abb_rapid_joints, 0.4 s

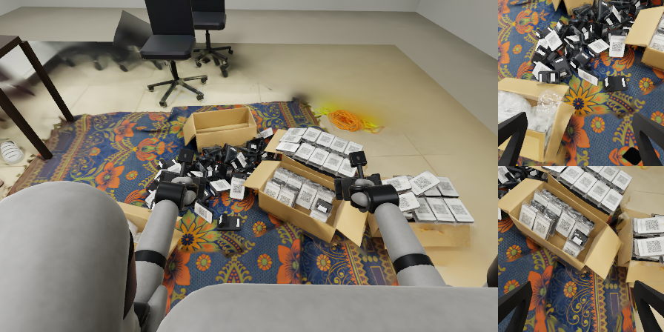R joints 6 15 1 -97 0 40 -1, 587 -284 742, 73 -13 -67, 2 -98 20, 89. L joints 6 14 -1 -98 0 40 -1, 586 265 739, 74 9 -67, -5 -98 -19, 90. Torso joints 640. Base. Camera 64 61 1364, 69 0 -72, 1 -100 2
T_ROB_R: MoveAbsJ [6.0,14.7,0.6,-97.1,0.2,40.0,-0.6], vmax, fine, tool0;
T_ROB_R: g_MoveTo 88.8;
T_ROB_L: MoveAbsJ [6.3,14.3,-1.1,-97.6,0.0,40.0,-1.0], vmax, fine, tool0;
T_ROB_L: g_MoveTo 89.6;
Set_torso [640.0];
Set_base [0.0,0.0,0.0];

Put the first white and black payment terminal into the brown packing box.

T_ROB_L: g_MoveTo 89.3;
Set_base [18.5,6.8,-0.2];
